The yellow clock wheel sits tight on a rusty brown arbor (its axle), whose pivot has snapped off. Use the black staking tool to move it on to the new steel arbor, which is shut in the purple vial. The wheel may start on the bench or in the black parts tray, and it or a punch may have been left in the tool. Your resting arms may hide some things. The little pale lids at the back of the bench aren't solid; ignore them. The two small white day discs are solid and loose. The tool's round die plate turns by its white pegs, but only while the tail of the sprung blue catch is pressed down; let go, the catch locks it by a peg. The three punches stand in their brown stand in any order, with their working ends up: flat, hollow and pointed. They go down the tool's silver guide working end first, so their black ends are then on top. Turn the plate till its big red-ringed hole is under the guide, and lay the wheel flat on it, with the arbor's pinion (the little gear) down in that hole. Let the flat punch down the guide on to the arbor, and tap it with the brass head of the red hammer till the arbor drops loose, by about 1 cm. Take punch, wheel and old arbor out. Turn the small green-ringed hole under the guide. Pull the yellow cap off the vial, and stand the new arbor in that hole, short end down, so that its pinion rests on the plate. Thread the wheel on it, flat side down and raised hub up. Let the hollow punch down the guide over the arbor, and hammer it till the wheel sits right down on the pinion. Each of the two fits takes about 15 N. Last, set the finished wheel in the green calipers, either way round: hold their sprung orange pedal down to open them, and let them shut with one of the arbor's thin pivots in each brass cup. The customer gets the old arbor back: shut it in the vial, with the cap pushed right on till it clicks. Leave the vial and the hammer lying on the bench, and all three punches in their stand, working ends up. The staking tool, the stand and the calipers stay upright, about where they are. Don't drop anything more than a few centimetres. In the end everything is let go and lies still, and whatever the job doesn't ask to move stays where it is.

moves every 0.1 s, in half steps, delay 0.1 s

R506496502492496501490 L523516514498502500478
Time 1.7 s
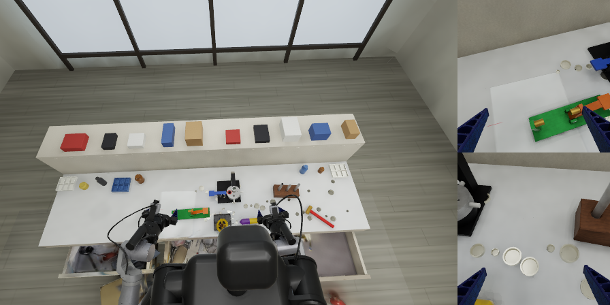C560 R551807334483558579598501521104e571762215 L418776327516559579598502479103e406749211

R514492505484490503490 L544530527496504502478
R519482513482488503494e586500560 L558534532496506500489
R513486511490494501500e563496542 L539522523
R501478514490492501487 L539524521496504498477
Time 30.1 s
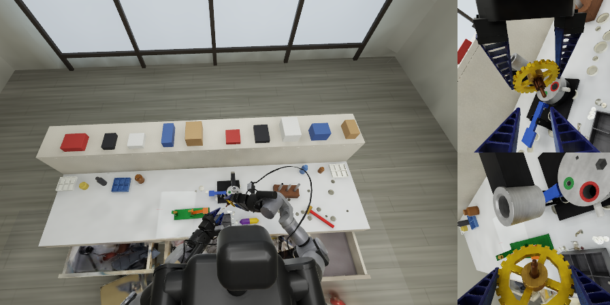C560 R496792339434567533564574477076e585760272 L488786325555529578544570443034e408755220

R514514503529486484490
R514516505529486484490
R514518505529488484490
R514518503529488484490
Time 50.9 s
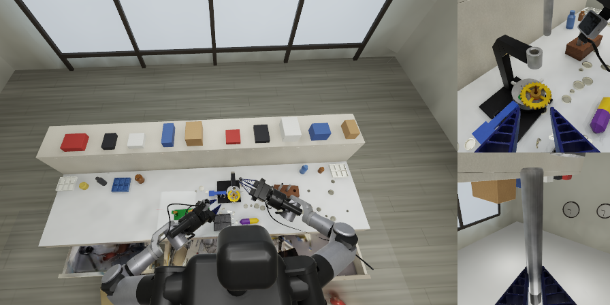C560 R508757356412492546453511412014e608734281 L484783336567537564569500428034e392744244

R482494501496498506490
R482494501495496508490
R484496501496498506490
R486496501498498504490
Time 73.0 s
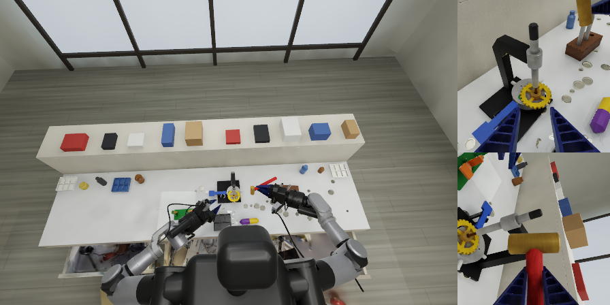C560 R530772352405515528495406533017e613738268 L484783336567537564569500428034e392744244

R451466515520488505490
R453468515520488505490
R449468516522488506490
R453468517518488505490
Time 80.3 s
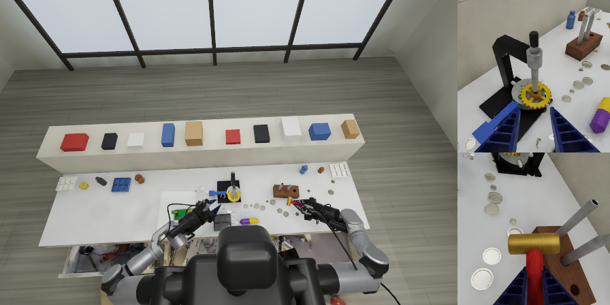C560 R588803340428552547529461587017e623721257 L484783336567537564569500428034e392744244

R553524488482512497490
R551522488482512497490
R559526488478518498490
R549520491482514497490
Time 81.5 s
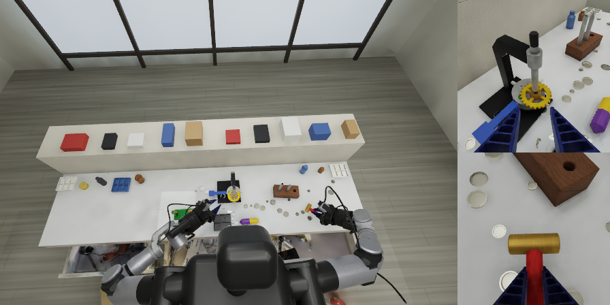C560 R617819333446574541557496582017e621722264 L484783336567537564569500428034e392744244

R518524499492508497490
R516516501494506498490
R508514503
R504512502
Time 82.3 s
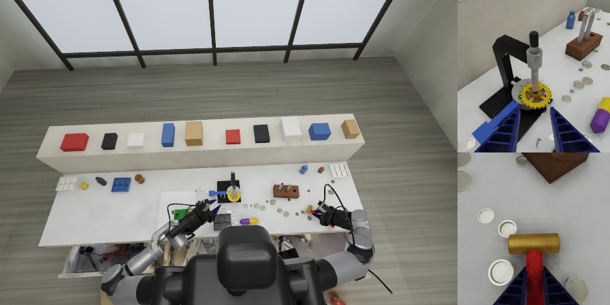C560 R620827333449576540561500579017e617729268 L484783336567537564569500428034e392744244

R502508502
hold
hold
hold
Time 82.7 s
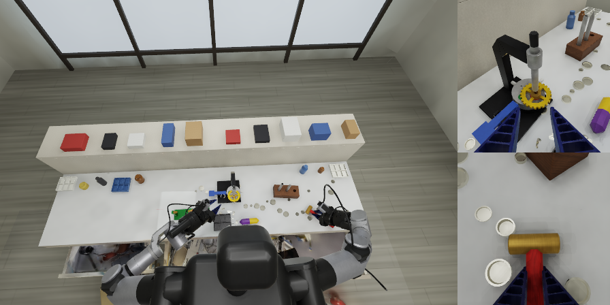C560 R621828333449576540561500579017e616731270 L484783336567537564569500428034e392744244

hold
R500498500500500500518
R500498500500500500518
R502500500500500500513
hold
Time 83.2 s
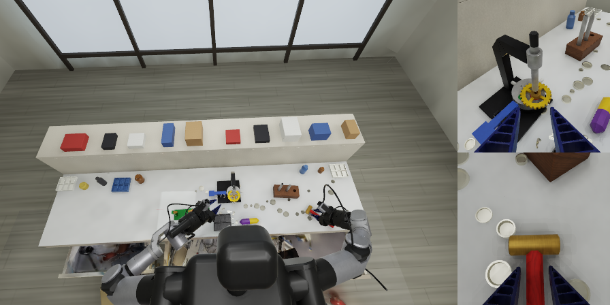C560 R621828333449576540561499579032e616731270 L484783336567537564569500428034e392744244

hold
hold
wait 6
R511464489498500502500
R524430476498502502500
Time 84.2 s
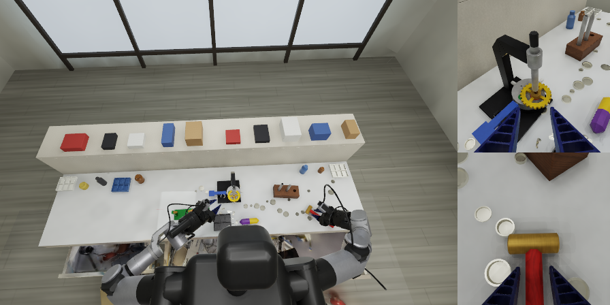C560 R621827332449576539561500579033e616730270 L484783336567537564569500428034e392744244

R509448481489510509500
R475484486479518521500
R464494496476520522500
R470492498477520520500
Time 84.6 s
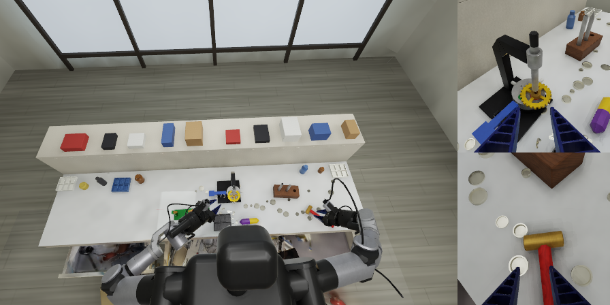C560 R620819329445575536567515572033e620723267 L484783336567537564569500428034e392744244

R464494501477518520500
R460494501477518518500
R460492501477520518500
R460490501475520518500
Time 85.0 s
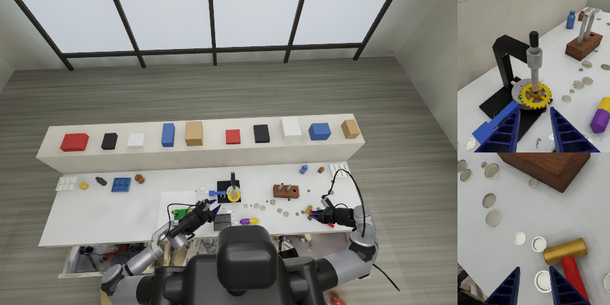C560 R612817329439573531573537557033e619724270 L484783336567537564569500428034e392744244

R456490505475518518500
R452490505477518520500
R452490505477520520500
R454490505475520518500
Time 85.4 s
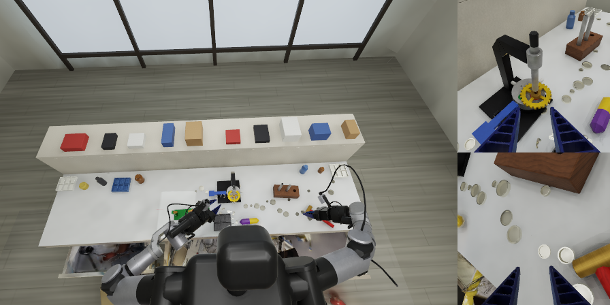C560 R603815329433569527574557537033e618724272 L484783336567537564569500428034e392744244

R449488507475518518500
R447488506475518518500
R447488506475518518500
R447486506475518518500
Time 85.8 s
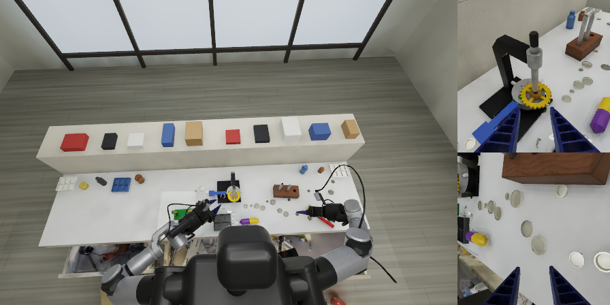C560 R593813330428565524569571513033e617725274 L484783336567537564569500428034e392744244

R447486508475518520500
R447486508475518520500
R447486508473518518500
R445484510473518518500
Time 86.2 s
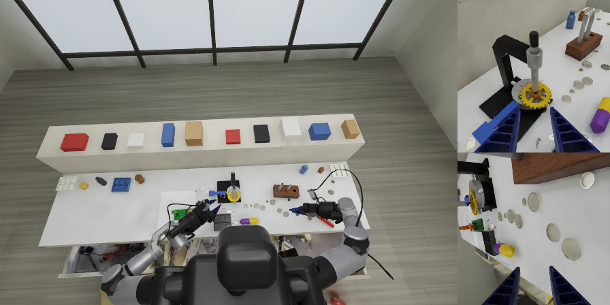C560 R582810331422559522558581489033e616726276 L484783336567537564569500428034e392744244

R445484512475518518500
R447486510475516518500
R447484510475516520500
R445482510475518520500
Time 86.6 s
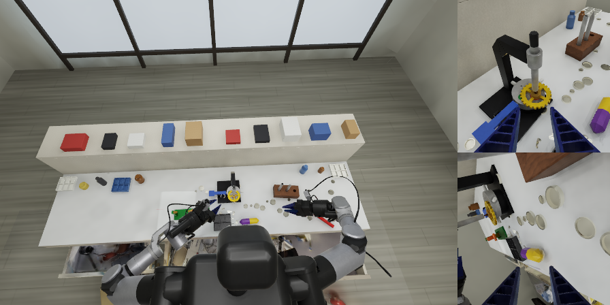C560 R571807334418552521544583465033e615727277 L484783336567537564569500428034e392744244

R445482510475516520500
R445484510473516520500
R445482512472516522500
R447482512474516522500
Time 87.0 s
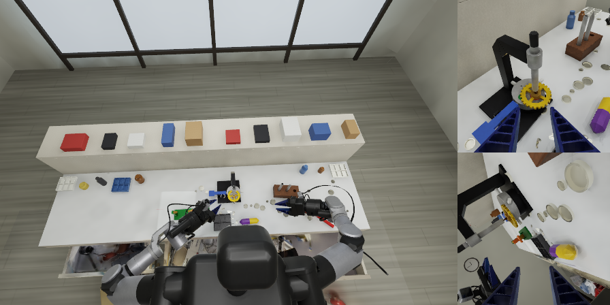C560 R560804336413544522525579444033e613729278 L484783336567537564569500428034e392744244

R445482512474516522500
R445480512474514522500
R447482510474514522500
R449482512474514522500
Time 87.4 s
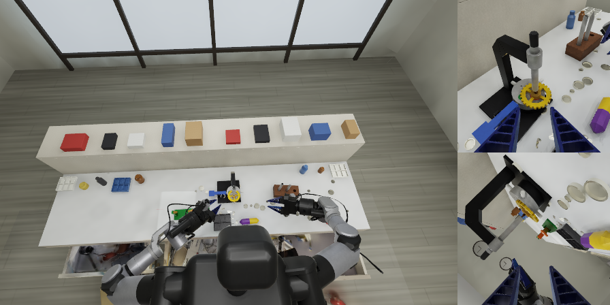C560 R548799339409534525506569428033e611732279 L484783336567537564569500428034e392744244

R447482512474514524500
R447482514474514524500
R447480512474512526500
R449478514474512526500
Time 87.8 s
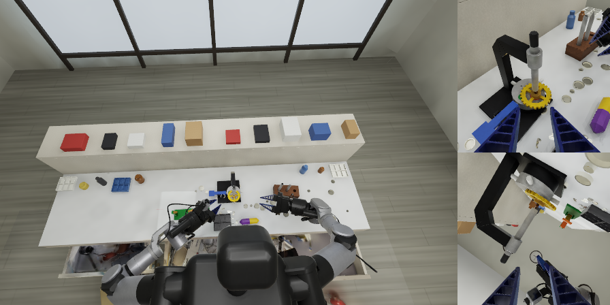C560 R537795342407522529487553416033e609736279 L484783336567537564569500428034e392744244

R449478514476512526500
R451478517476512526500
R451478517476512528500
R451476517478512529500
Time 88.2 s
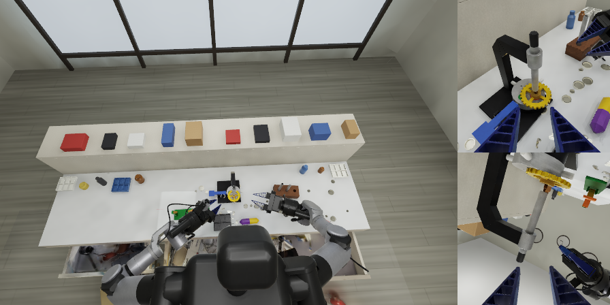C560 R526790345406509534471533410033e605741279 L484783336567537564569500428034e392744244

R455480515480510527500
R463482513484508523500
R473488512487506517500
R485494507491504509500
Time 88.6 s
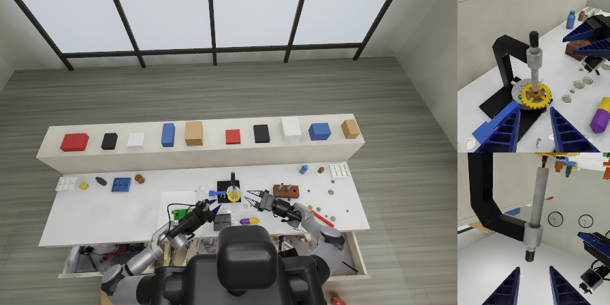C560 R517786348408497539461516409033e600746279 L484783336567537564569500428034e392744244

R489494507493504510500
R487492507493504512500
R488494505493504510500
R492494505493504508500
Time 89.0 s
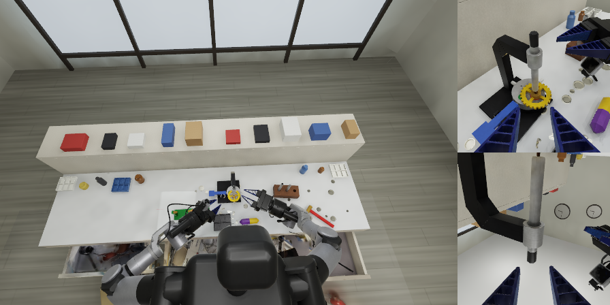C560 R514784349409492541458509409033e598748279 L484783336567537564569500428034e392744244

R492496505493502508500
R492496505493502508500
R492494505495504508500
R492494505495504508500
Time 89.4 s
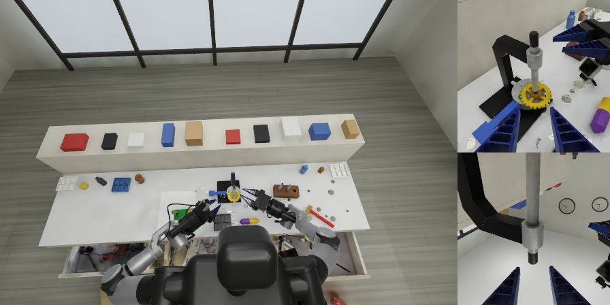C560 R512783350410489543457503410033e596750279 L484783336567537564569500428034e392744244

R496498504
hold
R502502502
hold
R502502502
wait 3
R485498509500500500494
R473496516500500500494
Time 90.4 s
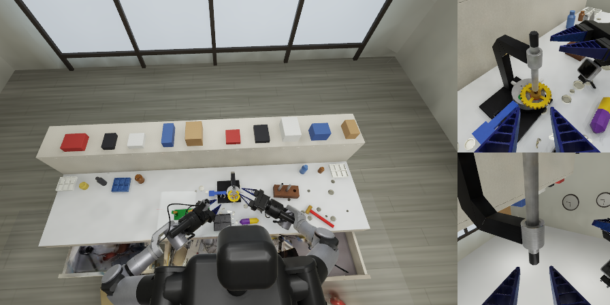C560 R510783351411488544455500410032e595751279 L484783336567537564569500428034e392744244

R469492516
R477496512
R485496509
R487498507
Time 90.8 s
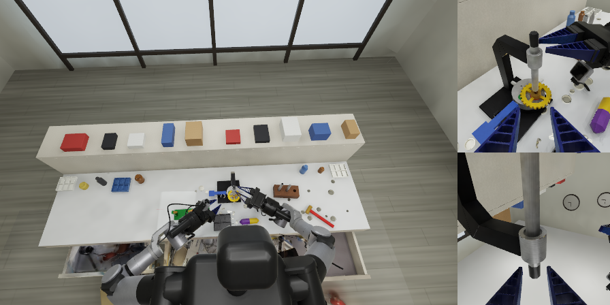C560 R505782353411487544455500410028e592751281 L484783336567537564569500428034e392744244

R487498507
R488496505
R490498505
R488496505
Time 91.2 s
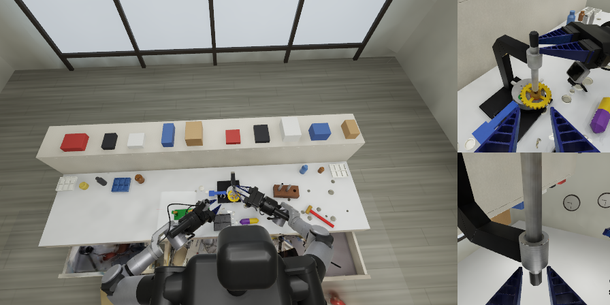C560 R503782355411487544455500411028e591752282 L484783336567537564569500428034e392744244

R487496507
R490498505
R496498502
hold
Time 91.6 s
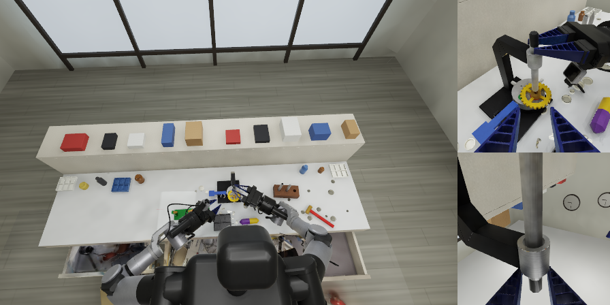C560 R501781356411487544455500410028e589752282 L484783336567537564569500428034e392744244

hold
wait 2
R500500500500498500472
R498500500500500500472
R498500500502500500486
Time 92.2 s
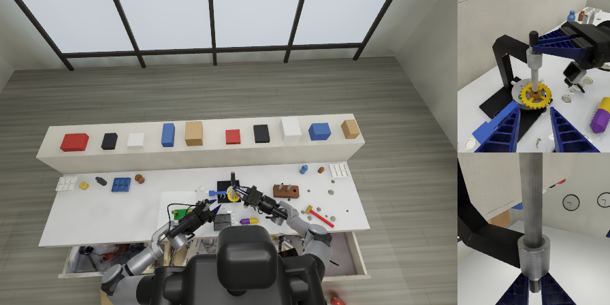C560 R501781356411487544456500410014e589752283 L484783336567537564569500428034e392744244

R500500500500500500487
R500500500500500500487
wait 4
R498474500
R500450500
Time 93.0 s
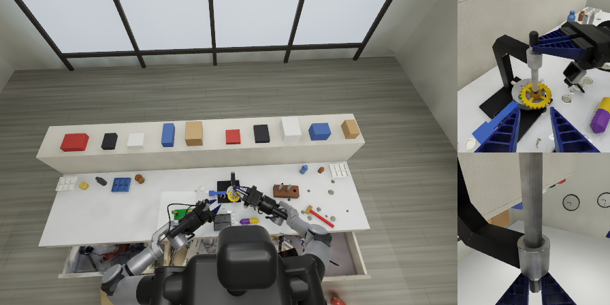C560 R501781356411488544456500410014e590751283 L484783336567537564569500428034e392744244

R500414500
R500398498
R500392498
R502398498
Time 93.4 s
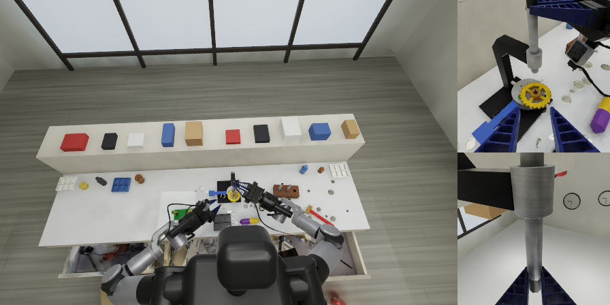C560 R501764356411488544455500411014e600744281 L484783336567537564569500428034e392744244

R516432503511502491490
R527460510521504483490
R520484507515502489490
R506494500
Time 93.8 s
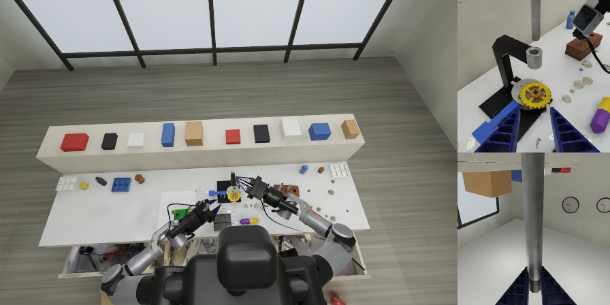C560 R504752357411490545454511412014e607737281 L484783336567537564569500428034e392744244

hold
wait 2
R522504504513502489490
R541508509526506478490
R551514512528508476490
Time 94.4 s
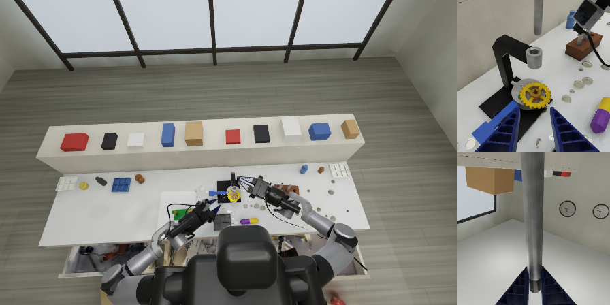C560 R507752357411492545454521413014e609735280 L484783336567537564569500428034e392744244

R550518505528508478490
R550522505528508476490
R552524504528508476490
R554526502528508476490
